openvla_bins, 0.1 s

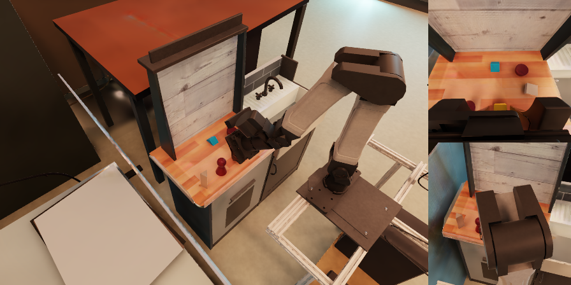R 89 44 893, -46 8 88, 74 -51 43, 49. Camera 735, 0 -65 -76

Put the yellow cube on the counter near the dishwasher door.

127 126 126 129 127 129 190
